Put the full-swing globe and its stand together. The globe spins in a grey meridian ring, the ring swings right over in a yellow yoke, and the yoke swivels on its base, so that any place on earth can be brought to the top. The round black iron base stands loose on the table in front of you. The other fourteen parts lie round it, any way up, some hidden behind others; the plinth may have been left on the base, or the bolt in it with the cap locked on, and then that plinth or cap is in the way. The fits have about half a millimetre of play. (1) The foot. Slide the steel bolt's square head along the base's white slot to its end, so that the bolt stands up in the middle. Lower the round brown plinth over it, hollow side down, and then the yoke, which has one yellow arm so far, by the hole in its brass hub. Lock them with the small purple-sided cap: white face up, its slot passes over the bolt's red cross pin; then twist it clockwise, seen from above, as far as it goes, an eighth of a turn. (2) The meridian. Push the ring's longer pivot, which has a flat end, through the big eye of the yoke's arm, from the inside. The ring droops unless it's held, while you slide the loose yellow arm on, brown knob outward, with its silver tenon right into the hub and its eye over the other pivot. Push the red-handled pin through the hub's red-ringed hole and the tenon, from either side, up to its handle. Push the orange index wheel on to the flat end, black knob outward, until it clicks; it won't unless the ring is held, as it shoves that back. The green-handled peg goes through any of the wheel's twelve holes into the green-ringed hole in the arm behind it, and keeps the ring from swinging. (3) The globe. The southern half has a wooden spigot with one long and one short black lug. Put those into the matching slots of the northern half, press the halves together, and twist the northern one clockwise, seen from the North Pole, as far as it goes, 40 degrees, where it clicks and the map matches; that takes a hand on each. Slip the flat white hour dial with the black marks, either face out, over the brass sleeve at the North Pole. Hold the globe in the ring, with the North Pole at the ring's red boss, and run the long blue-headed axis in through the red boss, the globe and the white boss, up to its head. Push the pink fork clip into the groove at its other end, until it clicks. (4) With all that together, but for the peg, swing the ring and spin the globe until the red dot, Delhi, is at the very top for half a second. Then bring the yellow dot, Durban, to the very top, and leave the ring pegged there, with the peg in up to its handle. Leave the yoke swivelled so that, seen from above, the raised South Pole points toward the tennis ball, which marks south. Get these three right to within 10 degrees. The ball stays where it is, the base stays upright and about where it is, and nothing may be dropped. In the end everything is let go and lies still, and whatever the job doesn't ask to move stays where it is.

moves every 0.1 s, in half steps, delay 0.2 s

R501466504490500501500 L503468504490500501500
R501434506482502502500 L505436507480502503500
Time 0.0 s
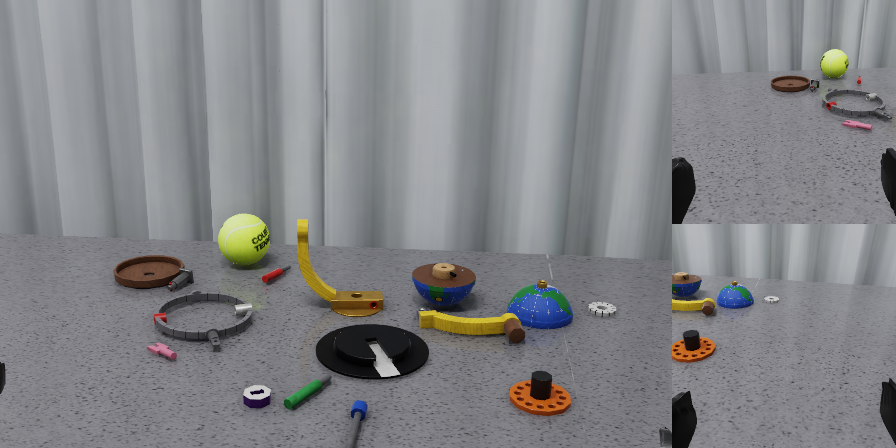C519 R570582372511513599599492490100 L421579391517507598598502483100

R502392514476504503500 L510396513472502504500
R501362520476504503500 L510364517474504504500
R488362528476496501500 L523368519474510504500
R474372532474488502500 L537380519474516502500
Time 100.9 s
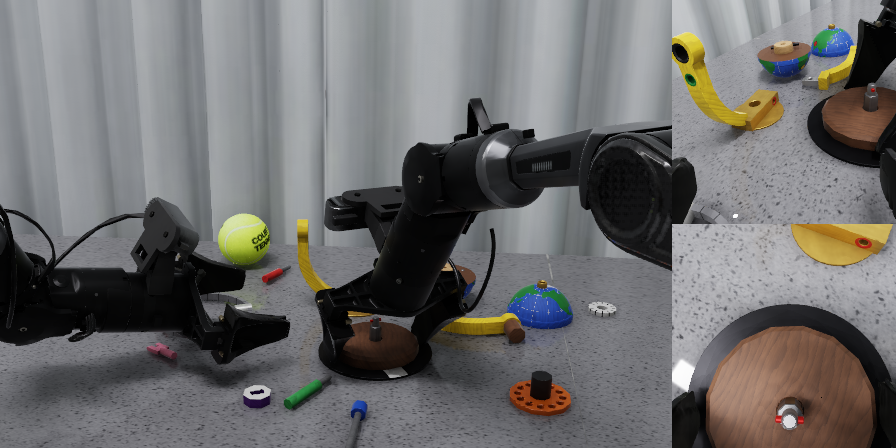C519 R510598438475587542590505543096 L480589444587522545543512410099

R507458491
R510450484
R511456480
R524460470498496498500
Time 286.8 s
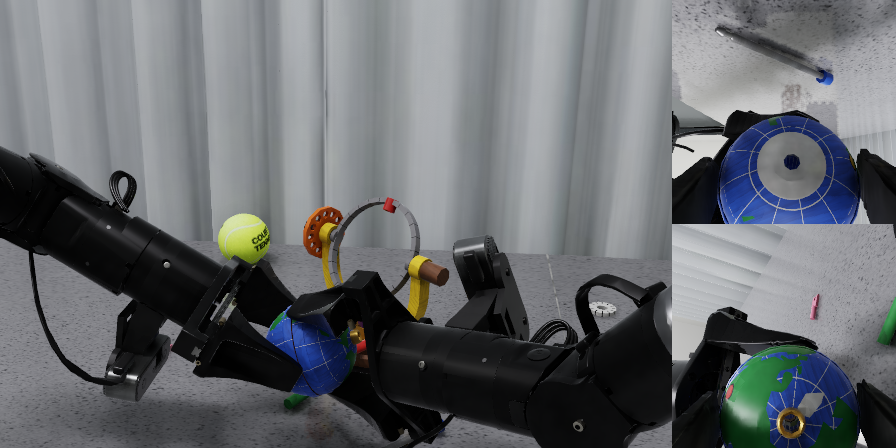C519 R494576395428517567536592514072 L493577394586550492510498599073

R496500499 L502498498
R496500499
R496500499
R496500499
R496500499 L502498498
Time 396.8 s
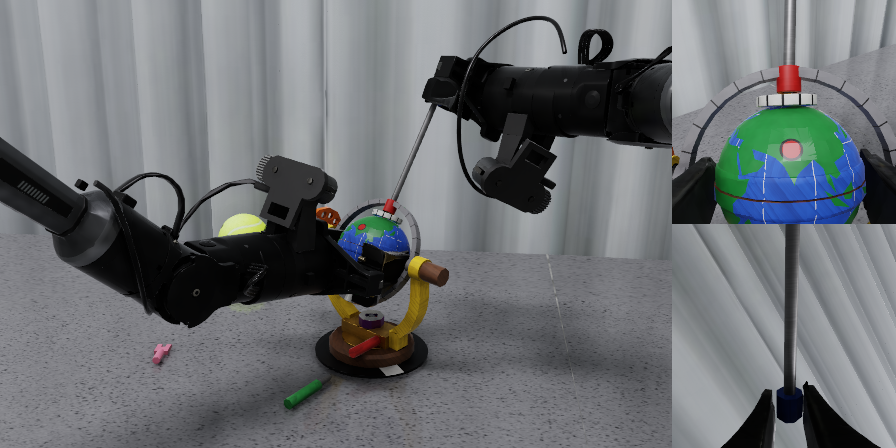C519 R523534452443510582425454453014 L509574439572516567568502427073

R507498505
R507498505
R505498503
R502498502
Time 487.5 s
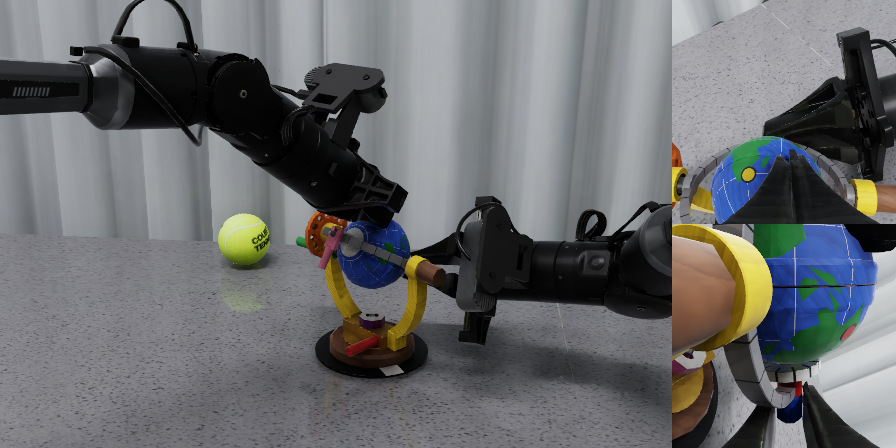C519 R519579449421522557515416553013 L510563436559560554569498427000

L502502498
hold
hold
hold
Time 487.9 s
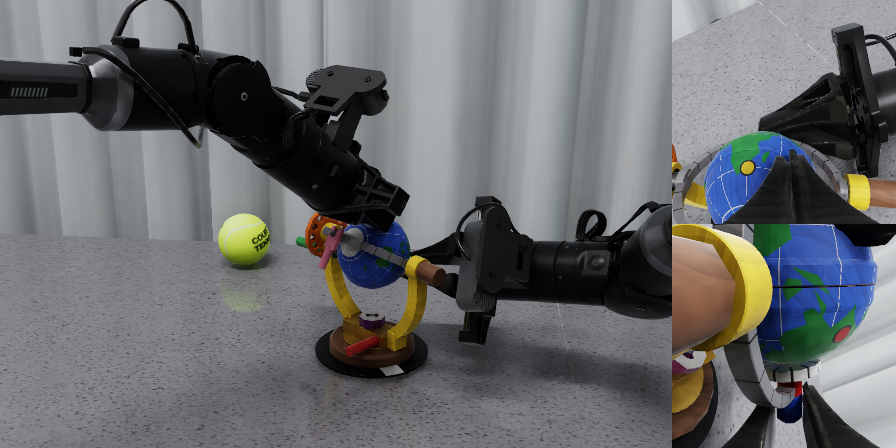C519 R519579449421522557515416553013 L510564434559561554569498427000

hold
L500498502
L500496502
L500494500
L502492500
L502492500
L502488498
L502482498
L504478497
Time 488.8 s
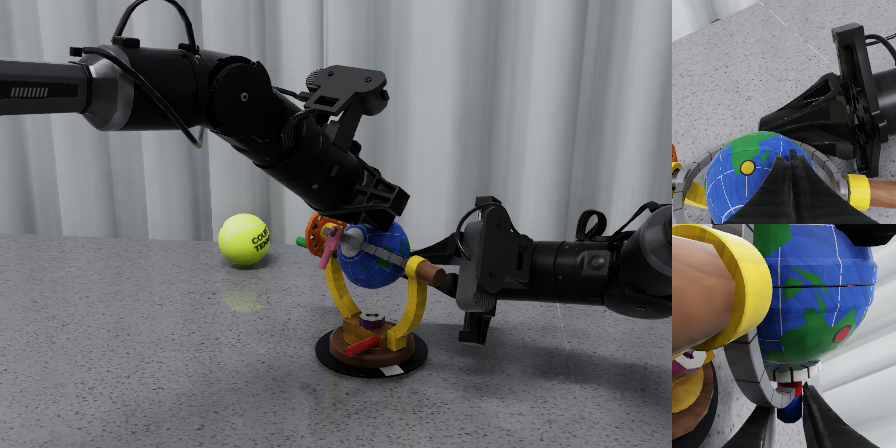C519 R519579449421522557515416553013 L510564434558561554569498427000

L504472497
L506472497
L506476499
L506480499
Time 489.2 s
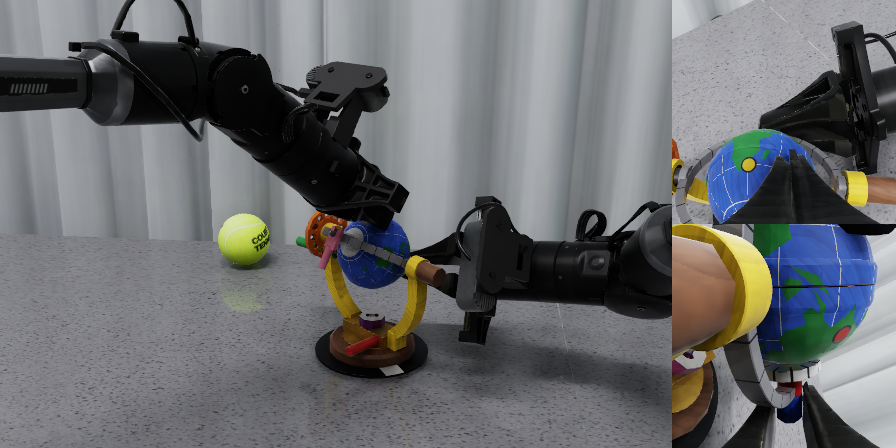C519 R519579449421522557515416553013 L510563434557562553569498428000

L506480499
L506480499
L506480499
L504484501
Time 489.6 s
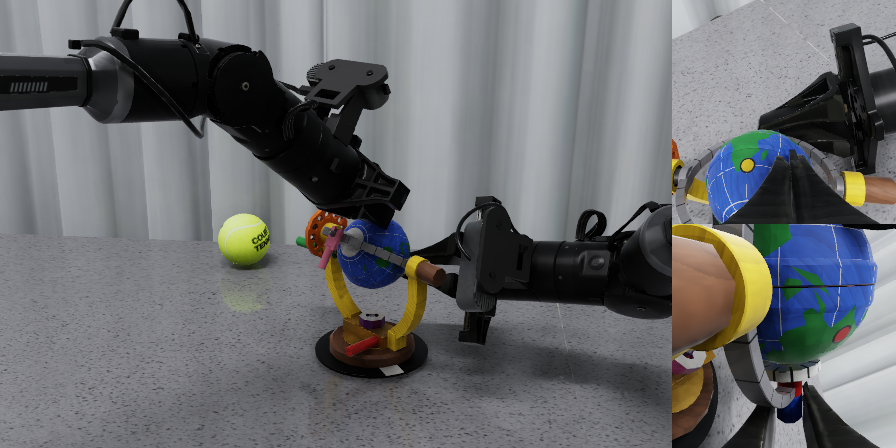C519 R519579449421522557515416553013 L510562434557562553569498428000

L502490500
L500494500
hold
hold
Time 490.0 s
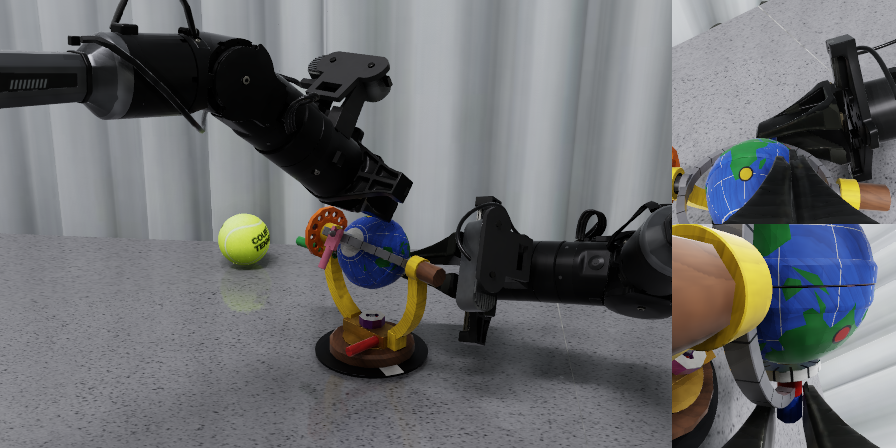C519 R519579449421522557515416553013 L511561434558561554569498427000

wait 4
L494490513
L485480524
L482484529
L478500533
L487522522
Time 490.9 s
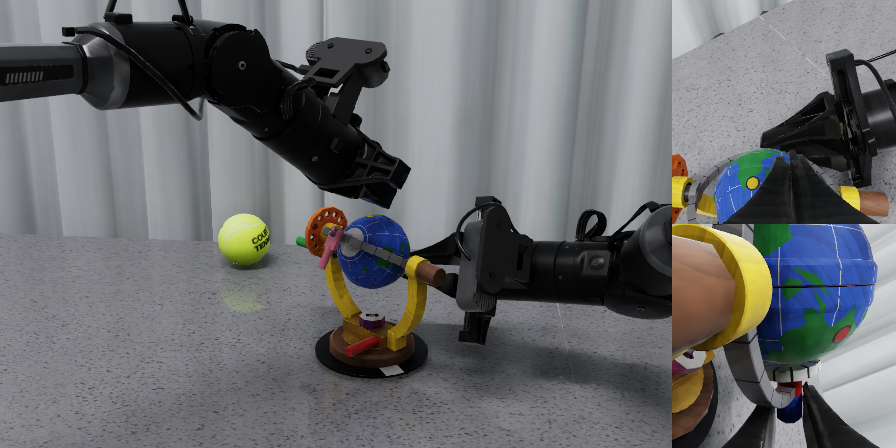C519 R519579449421522557515416553013 L510557435559559555568499427000

L496534513
L499538506
L503534504
L503530504
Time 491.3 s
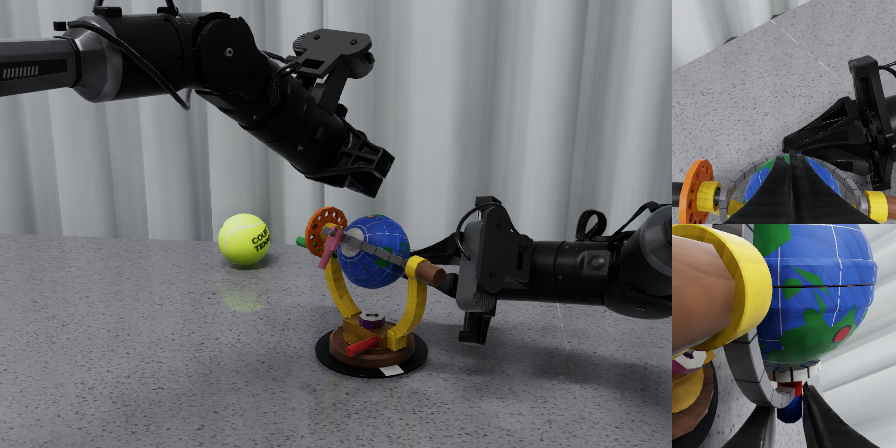C519 R519579449421522557515416553013 L507556438559560555568500427000

L503524506
L503524506
L503526504
L503528504
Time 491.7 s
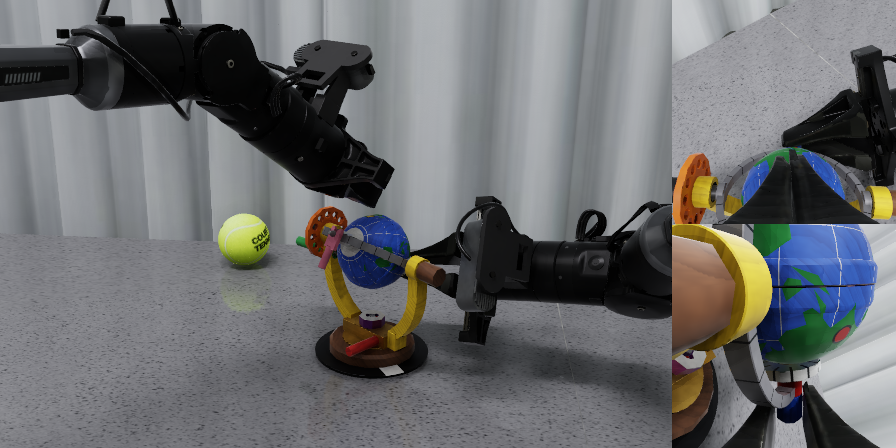C519 R519579449421522557515416553013 L507558438559560555568500427000

L503526504
L503524504
L503524504
L503524504
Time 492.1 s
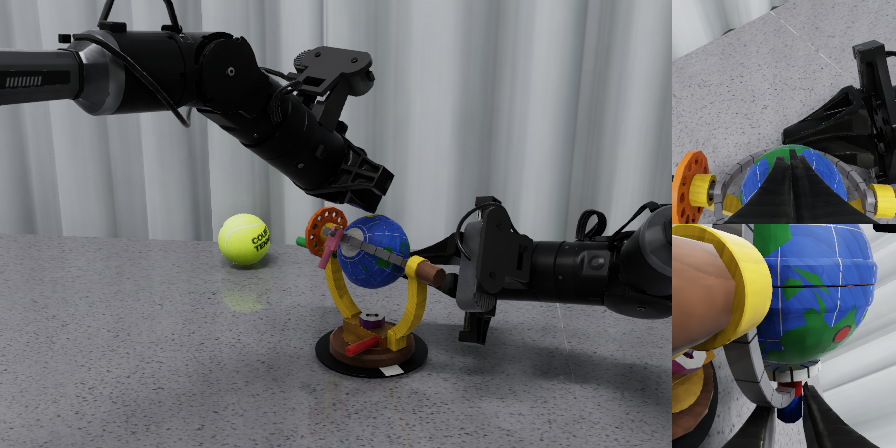C519 R519579449421522557515416553013 L507560438558560555568500427000

L503522504
L503520504
L503518504
L503518504
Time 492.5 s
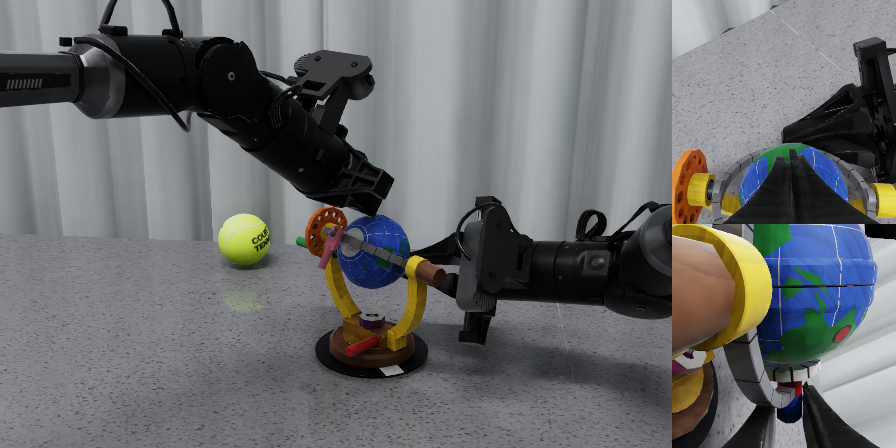C519 R519579449421522557515416553013 L507561438559560555568500427000

L503518504
L500516502
L500510502
hold
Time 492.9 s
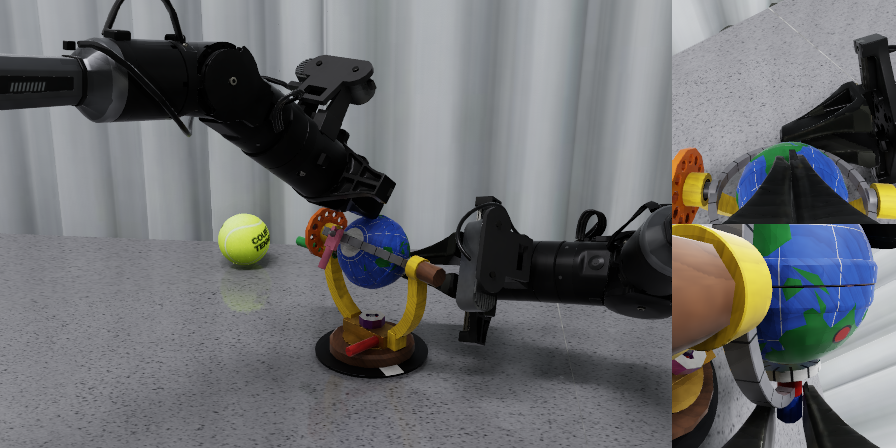C519 R519579449421522557515416553013 L508562439559560554568499427000

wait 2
L500502500
L502504498
L504502497
L503502495
L502502498
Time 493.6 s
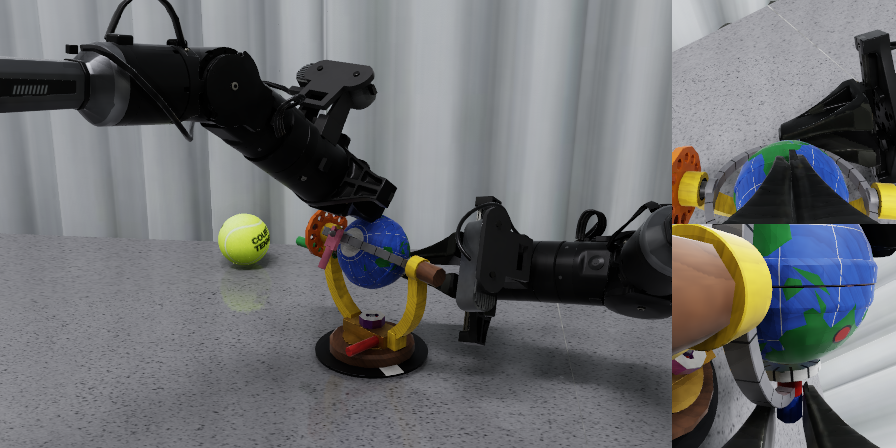C519 R519579449421522557515416553013 L508563439559560554568499427000

L502502498
L502504498
L502504498
L502502498
L502502498
L501502496
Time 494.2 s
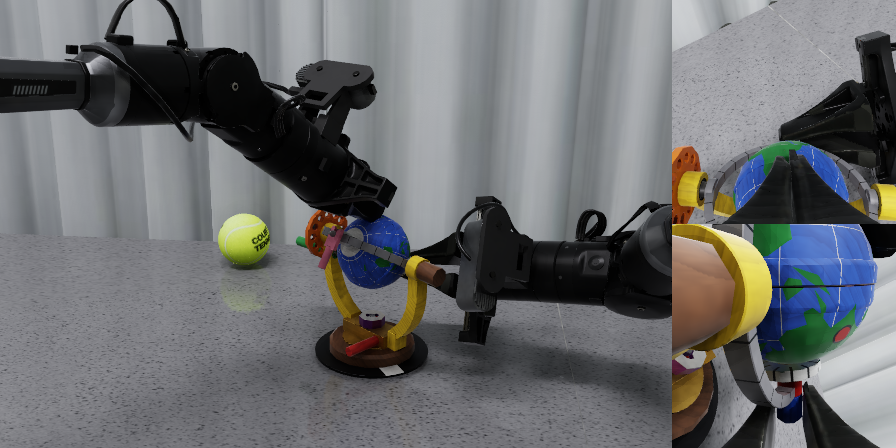C519 R519579449421522557515416553013 L508563439559560554569498427000

L502502498
hold
hold
hold
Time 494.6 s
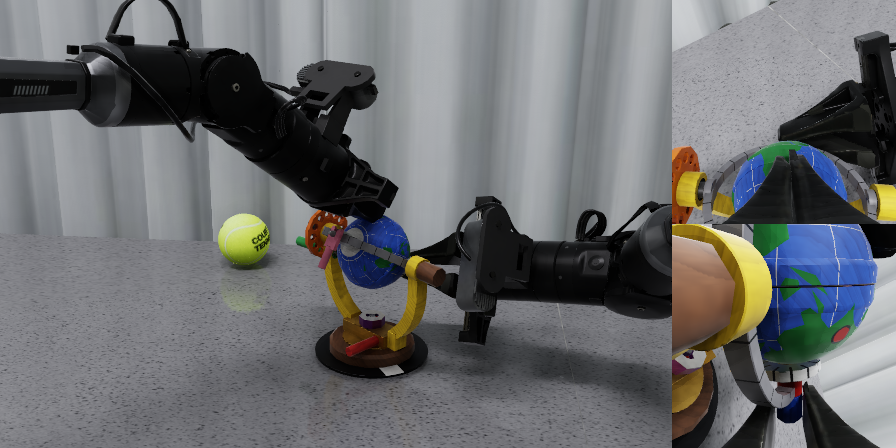C519 R519579449421522557515416553013 L508563438559560554569498427000

L502502498
L503504495
L503502494
L503502494
L501504496
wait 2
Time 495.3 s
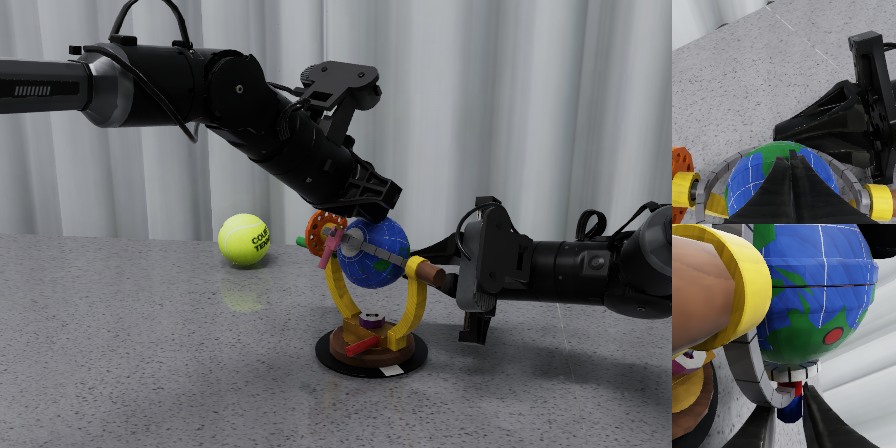C519 R519579449421522557515416553013 L509563438559560554569498427000

hold
hold
hold
L498502498
hold
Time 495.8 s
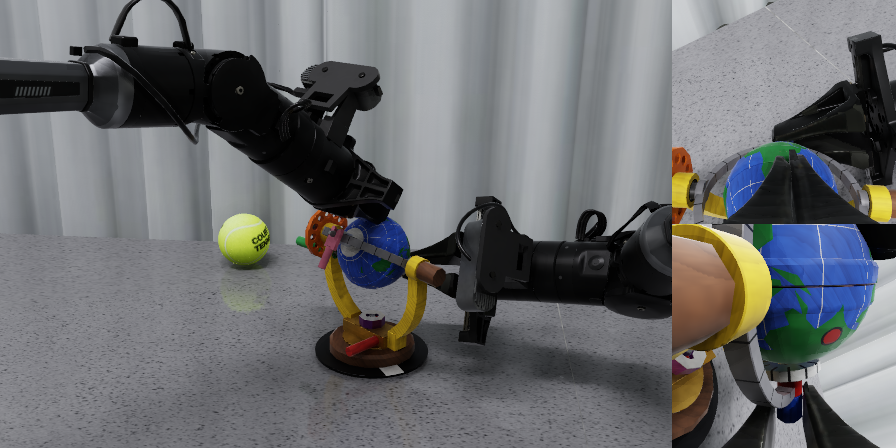C519 R519579449421522557515416553013 L509563438559560554569498427000

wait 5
L498500498
L498498498
L498496498
L498494498
L500494498
L500488500
L500484500
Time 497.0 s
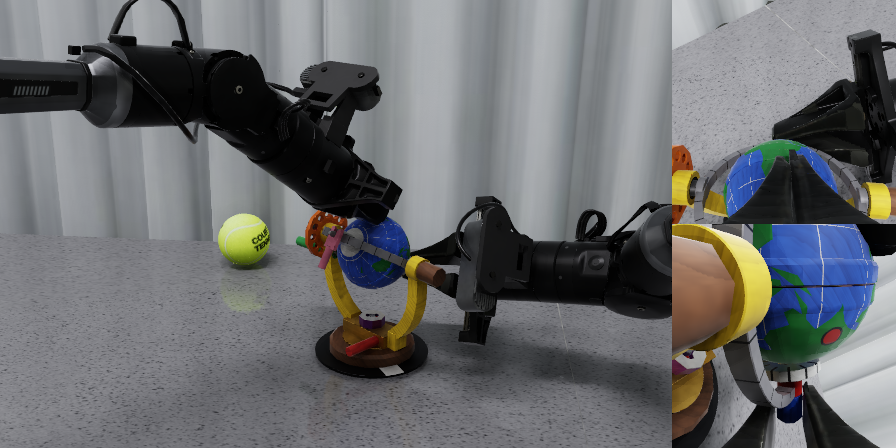C519 R519579449421522557515416553013 L509563437559560554569498427000

L500478500
L502472500
L504474501
L505474503
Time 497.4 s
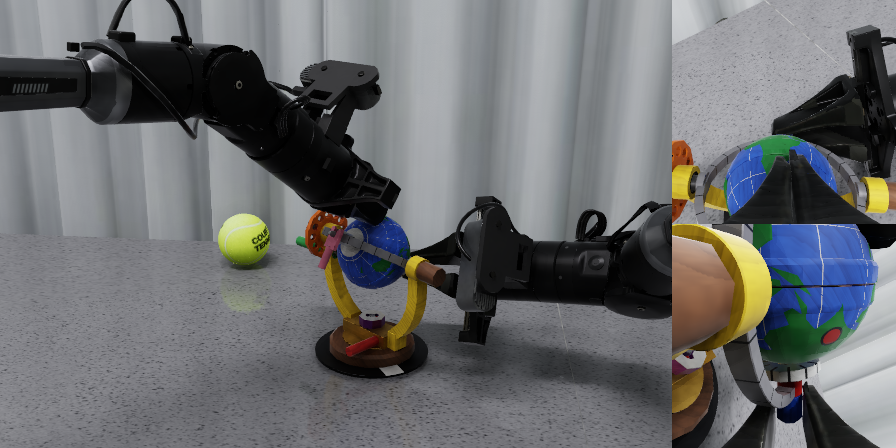C519 R519579449421522557515416553013 L508563437558562553569498427000

L507472507505500495500
L507472507505500493500
L507472507505500493500
L507474507505500495500
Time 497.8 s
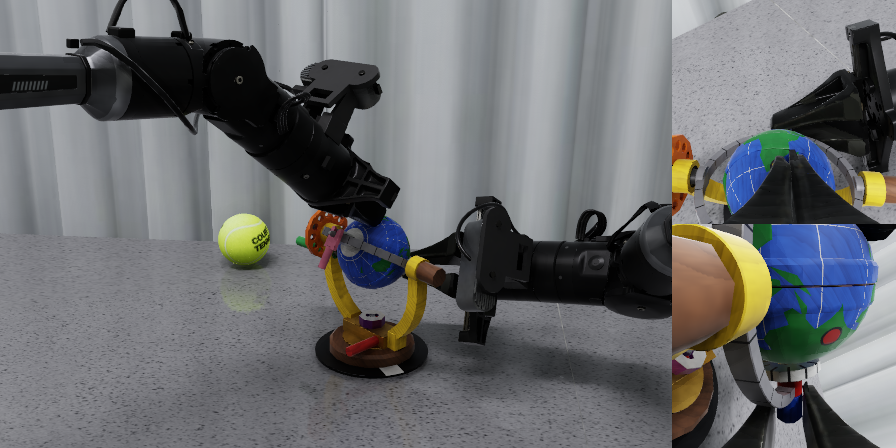C519 R519579449421522557515416553013 L508563436557563552569498427000

L505478505505500495500
L505486503
L503494504
L503494504
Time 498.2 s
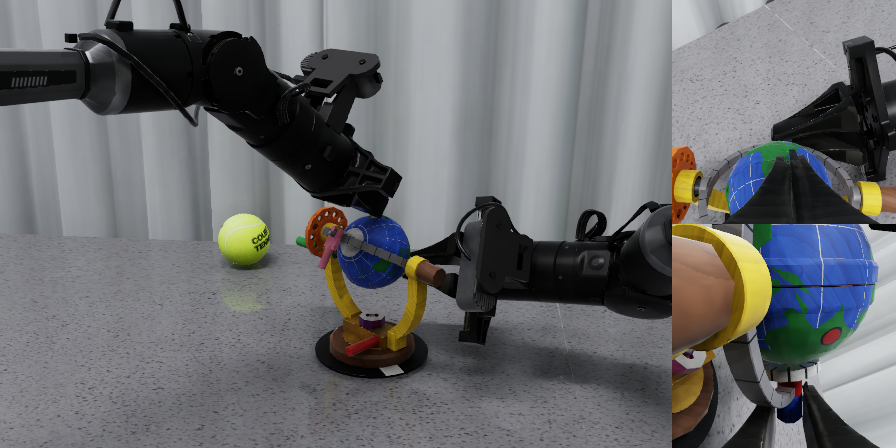C519 R519579449421522557515416553013 L509560437558562553569498427000

L502496502
hold
hold
hold
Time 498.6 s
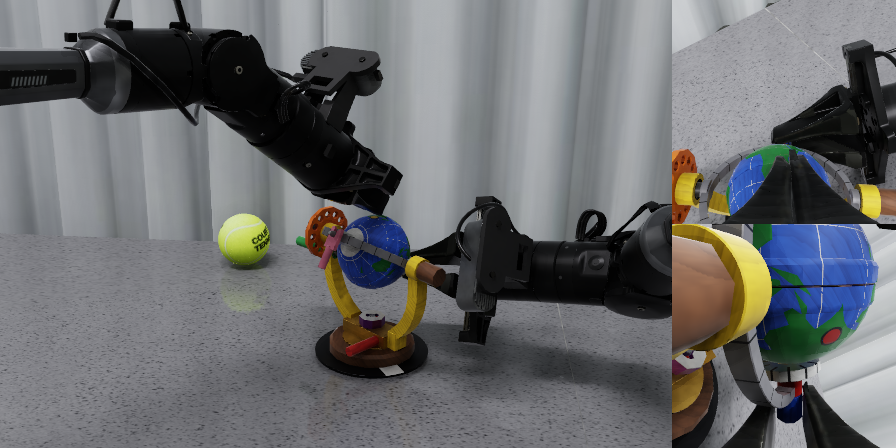C519 R519579449421522557515416553013 L509560437558561554569498427000

hold
hold
R501500496500510502500 L484480484498500500540
R505500493500522502500 L467460468498500500540
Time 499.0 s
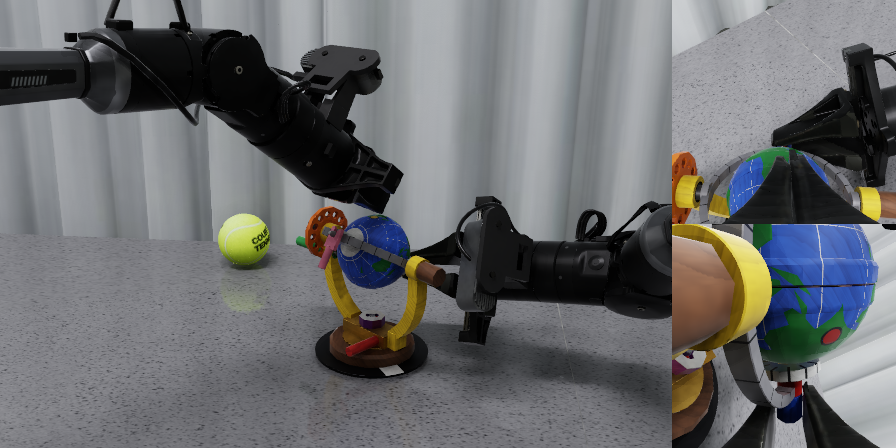C519 R519579449421522557515416553013 L509559437559560554569498427000

R507502495500520502500 L470462470498500500540
R509500495502524500500 L463456463498500500535
R509500493502528500500 L458458457496498503522
R507500493502522500500 L465474466497498505508
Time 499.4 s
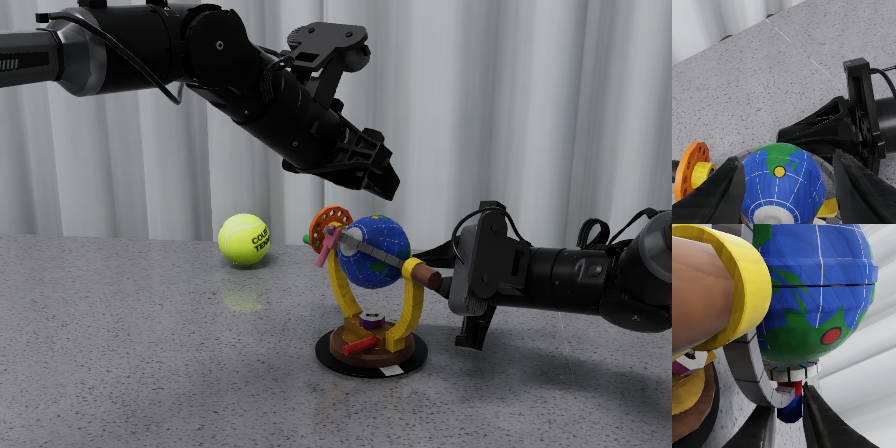C519 R520579448426521564521417552013 L506553434559559555569499427054

R507500493502522500500 L468476470
R507500491500524500500 L468478470497500505500
R507500491500528500500 L474490475495500505500
R507500491502528500500 L484500484495500505500
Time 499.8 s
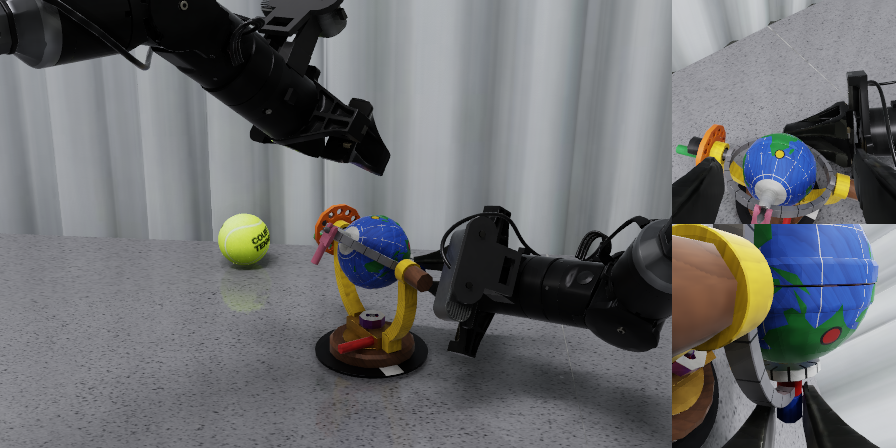C519 R521579446435520573528417548013 L501546429559558555569499428069

R507500491502526500500 L493510493495500505500
R507500491502526498500 L495514497495500505500
R505500491502524498500 L496512499
R505500491502522498500 L496510499
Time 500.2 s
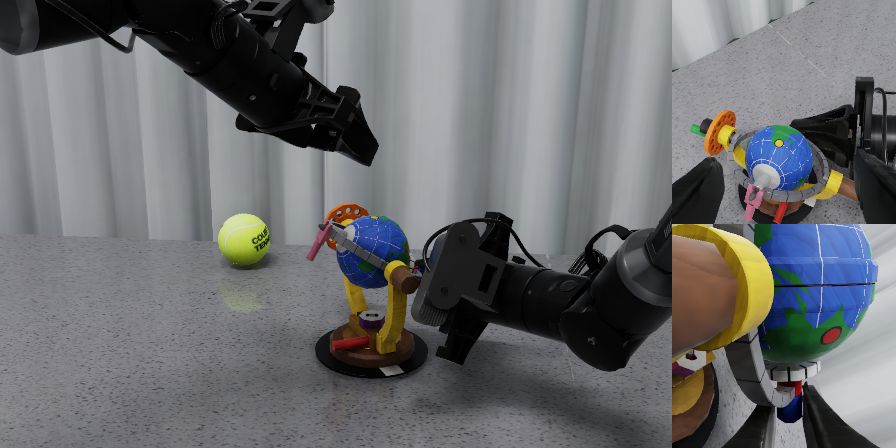C519 R522580444447520583536417543013 L499543427559559555569499428069

R505500491502520498500 L498508500
R503500492502520498500 L498506500
R503500492502520498500
R501500490502520498500
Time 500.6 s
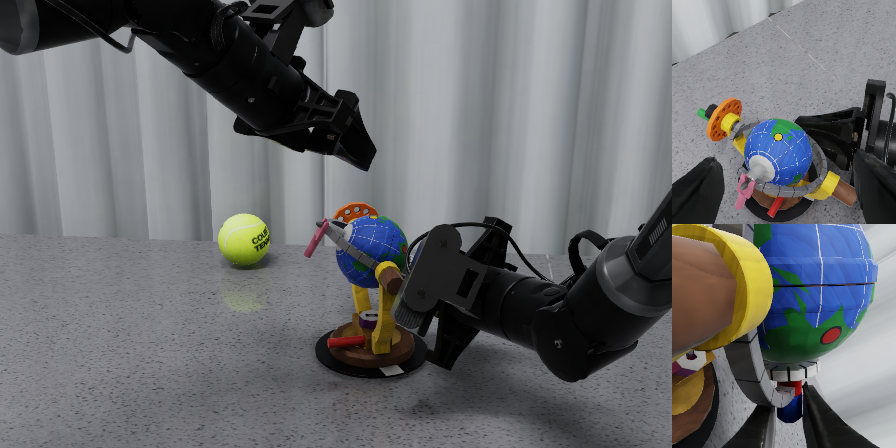C519 R522580443459520589542417538013 L499544426558561554569499428069

R501500490502518498500
R501500492501518496500
R499500492503518495500
R499500490503518495500
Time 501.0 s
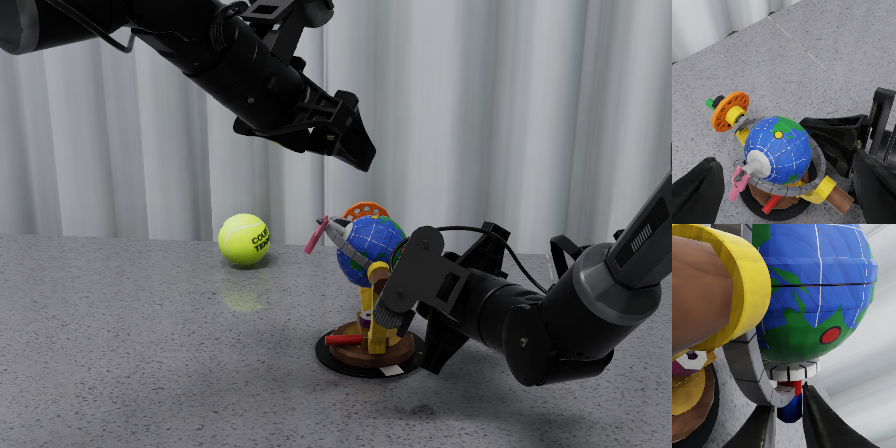C519 R523580441471520593547418532013 L499544426558561554569499428069

R499500490503518495500
R499500490503518494500
R499498490503518494500
R497498490503518494500
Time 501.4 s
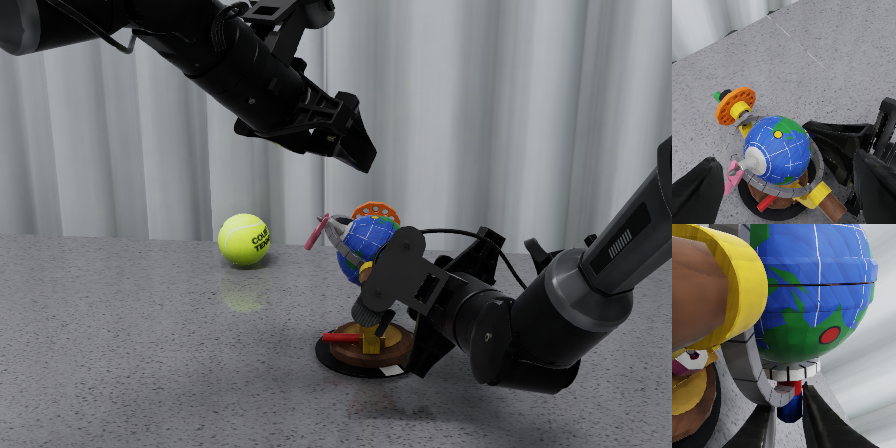C519 R523580439483521596552419527013 L499545426558561554569499428069

R495498493503520494500
R493498493505522491500
R491498493505522491500
R491498493505524491500
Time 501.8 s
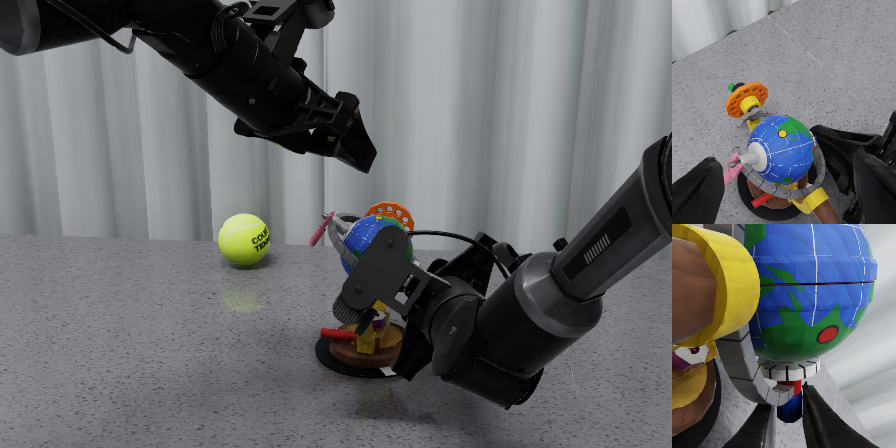C519 R524580436496522597556420520013 L499545426558561554569499428069

R489498493505526491500
R489498493505528489500
R490496497505518489500
R492496503506506487500
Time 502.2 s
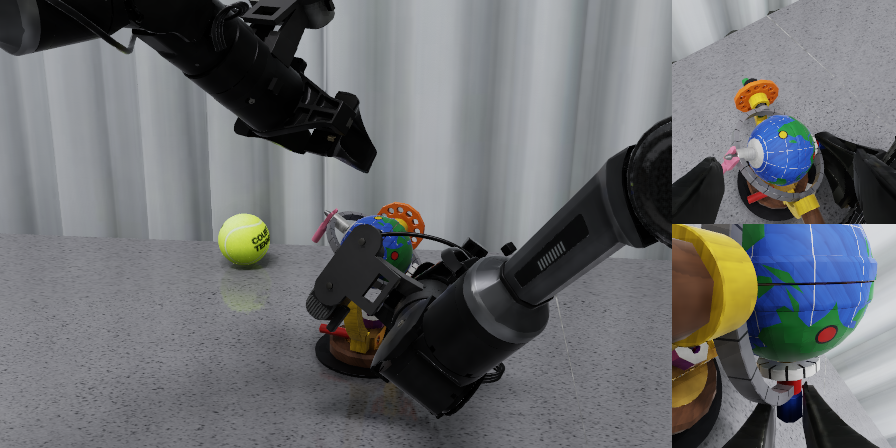C519 R523580433513523597559420511013 L499545426558561554569499428069

R493496507506498487500
R491496509506494487500
R491496511506494487500
R491496511506492487500
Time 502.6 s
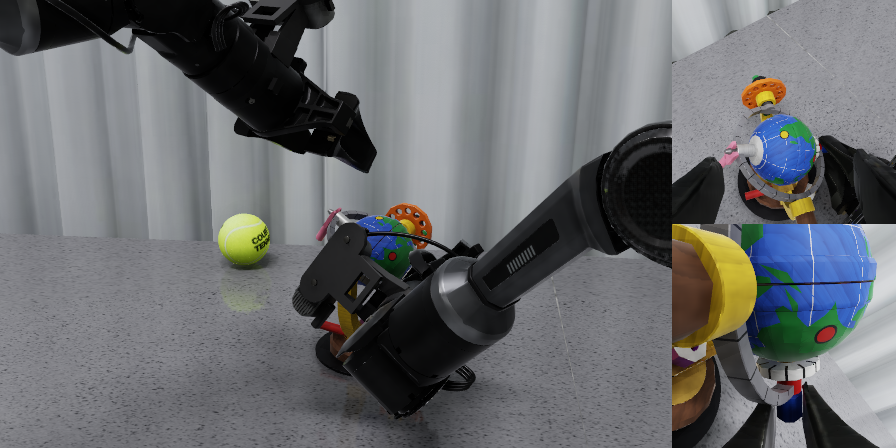C519 R523580432521523595560420506013 L499545426558561554569498428070

R491496509507492489500
R491496507505494491500
R493498505503496494500
R494498503
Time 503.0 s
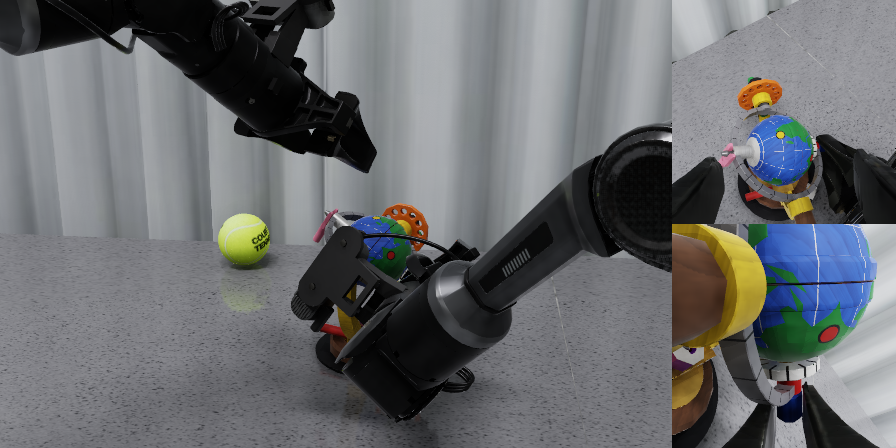C519 R523580433520521596557418505013 L499545426558561554569498428070

R494498501
R496500501
R496500501
R496500501
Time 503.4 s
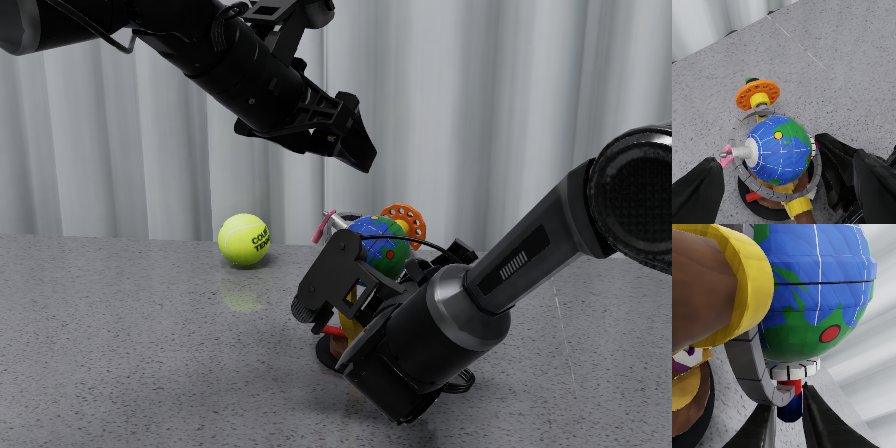C519 R523580433520519596555417505013 L499545426558561554569498428070

R496500499
R496500499
R496500499
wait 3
R498500500500498500514
R498500500500498500512
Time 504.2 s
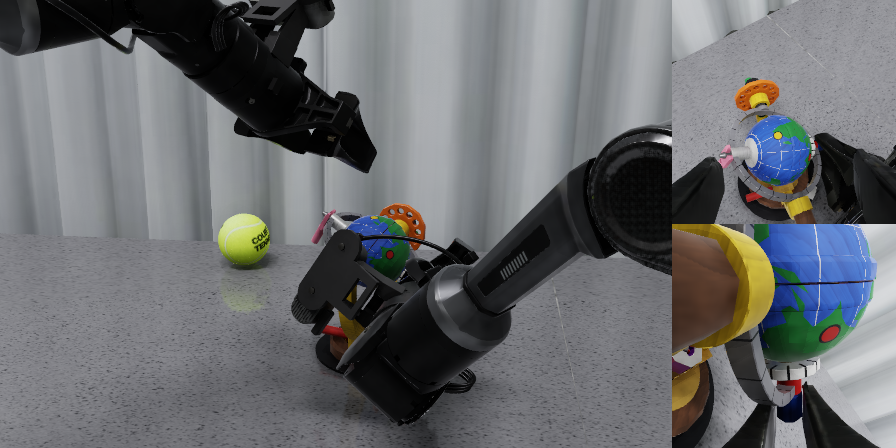C519 R523579433520519596555417505013 L499545426558561554569498428070

R500498500500500502506
R500492500
R502492502
R502492502
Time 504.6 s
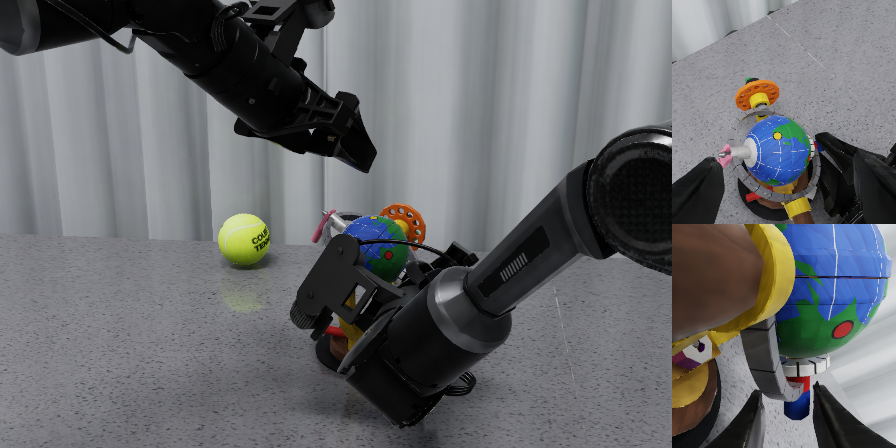C519 R522581433519520596554416507024 L499545426558561554569498428070

R497490480
R492486457
R492484445
R496482444
R505472449505494489500
R512464454507484475500
